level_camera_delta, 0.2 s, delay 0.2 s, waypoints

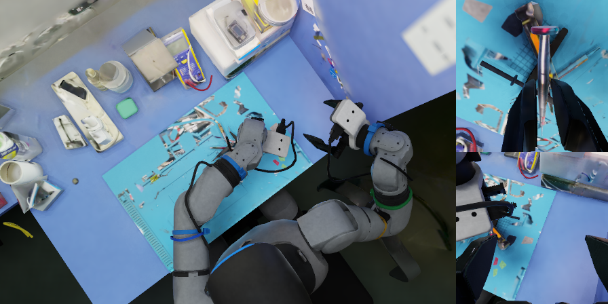R 195 792 129, -69 60 41, 54 5 84, 82. L 54 908 86, 3 100 -5, -23 -4 -97, 13. Camera 984, 0 100 8, 100 0 0

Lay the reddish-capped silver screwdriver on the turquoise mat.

R500500500 L469501480499514497487
